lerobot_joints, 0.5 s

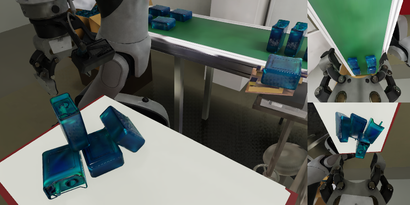R joints -51 57 25 -111 37 -9 61, 115 -589 237, 0 0 -100, -40 -92 0, 87. L joints 142 0 -150 -125 -1 4 -84, 298 357 193, 6 -4 -100, -50 -87 0, 121. Camera 437 -924 501, -29 74 -61, 94 33 -5
{"right_j1.pos": -51.4, "right_j2.pos": 57.0, "right_j3.pos": 25.4, "right_j4.pos": -110.8, "right_j5.pos": 36.8, "right_j6.pos": -8.8, "right_j7.pos": 61.1, "right_grip.pos": 72, "left_j1.pos": 141.8, "left_j2.pos": -0.4, "left_j3.pos": -149.7, "left_j4.pos": -124.9, "left_j5.pos": -1.1, "left_j6.pos": 3.5, "left_j7.pos": -83.5, "left_grip.pos": 100}

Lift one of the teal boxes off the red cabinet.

{"right_j1.pos": -50.2, "right_j2.pos": 58.5, "right_j3.pos": 20.1, "right_j4.pos": -112.3, "right_j5.pos": 38.7, "right_j6.pos": -4.3, "right_j7.pos": 58.5, "right_grip.pos": 71, "left_j1.pos": 141.8, "left_j2.pos": -0.4, "left_j3.pos": -149.7, "left_j4.pos": -124.9, "left_j5.pos": -1.1, "left_j6.pos": 3.5, "left_j7.pos": -83.5, "left_grip.pos": 100}
